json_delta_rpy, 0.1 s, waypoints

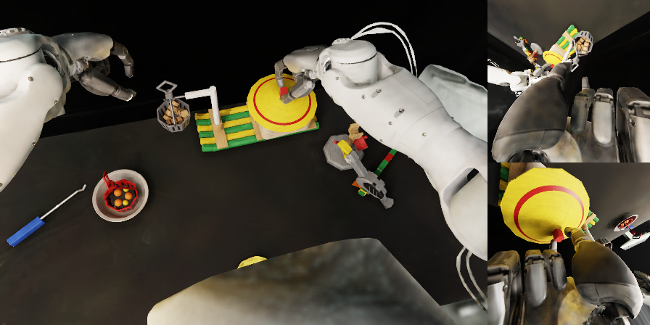R 643 -153 124, 5 25 -97, -99 13 -1, 27, tips -54 -72 200, -50 -107 199, -28 -75 100, -8 -78 94, 10 -86 82. L 613 168 273, 3 -30 -95, 100 3 2, 35, tips -49 74 196, -47 118 196, -26 77 97, -6 80 93, 13 86 84. Camera 180 34 788, 41 -8 -91, -20 -98 0

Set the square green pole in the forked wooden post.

{"right": {"position": {"x": -0.6, "y": -3.7, "z": 25.2}, "rotation": {"roll": -0.1, "pitch": 0.0, "yaw": -0.5}, "grip": 0.32, "thumb": {"thumb_x": 0.4, "thumb_y": -0.7, "thumb_z": -0.2}, "index": {"index_x": 0.2, "index_y": 0.6, "index_z": -0.2}, "ring": {"ring_x": -0.1, "ring_y": -0.1, "ring_z": -0.1}}, "left": {"position": {"x": -0.1, "y": 0.0, "z": -0.7}, "rotation": {"roll": -0.2, "pitch": 0.3, "yaw": 0.0}, "grip": 0.38, "thumb": {"thumb_x": 0.4, "thumb_y": 1.1, "thumb_z": -0.3}, "index": {"index_x": 0.5, "index_y": -1.3, "index_z": -0.3}, "little": {"little_x": 0.0, "little_y": 0.1, "little_z": -0.1}}}
